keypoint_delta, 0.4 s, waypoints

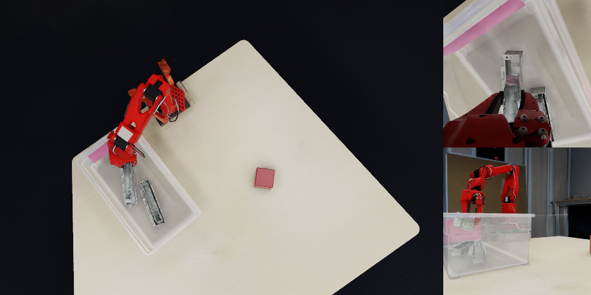R -241 1347 200, -13 97 -20, 98 15 13, 19. Camera 1436, 0 98 18, 100 0 0

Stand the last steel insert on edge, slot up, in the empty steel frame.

R494514500519504507487498504
